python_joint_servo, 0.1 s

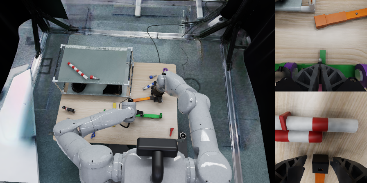R joints -11 -93 -66 -40 -106 3 -44, 477 -21 15, -5 24 -97, -97 -23 -1, 44. L joints 50 -46 -12 -108 -115 20 71, 349 116 51, 27 -1 -96, 0 -100 1, 0. Camera -23 53 1304, 38 2 -92, 5 -100 0
right.servo_j([-0.188, -1.630, -1.154, -0.694, -1.849, 0.047, -0.768])
right.gripper.move(0.044)
left.servo_j([0.881, -0.804, -0.214, -1.892, -2.016, 0.351, 1.246])
left.gripper.move(0.000)

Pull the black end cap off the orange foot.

right.servo_j([-0.191, -1.631, -1.154, -0.689, -1.849, 0.048, -0.773])
right.gripper.move(0.041)
